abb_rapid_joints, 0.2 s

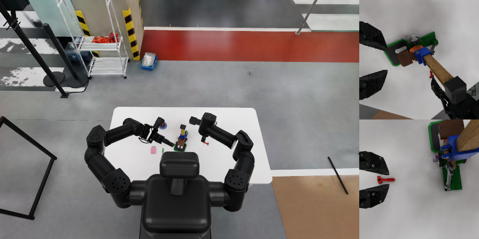R joints -65 -29 79 -83 -4 75 60, 496 -187 51, 0 1 -100, 91 -40 -1, 22. L joints -80 46 -101 -92 101 40 -10, 431 48 97, 4 -66 -75, -63 -60 50, 44. Camera -189 -4 1384, 54 0 -84, 1 -100 1
T_ROB_R: MoveAbsJ [-65.1,-28.7,78.7,-83.1,-4.2,75.4,59.9], vmax, fine, tool0;
T_ROB_R: g_MoveTo 21.7;
T_ROB_L: MoveAbsJ [-80.0,46.0,-101.2,-92.5,101.4,39.8,-9.6], vmax, fine, tool0;
T_ROB_L: g_MoveTo 43.7;

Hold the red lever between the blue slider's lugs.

T_ROB_R: MoveAbsJ [-64.3,-28.3,78.5,-82.2,-4.0,74.9,59.2], vmax, fine, tool0;
T_ROB_R: g_MoveTo 20.7;
T_ROB_L: g_MoveTo 44.7;
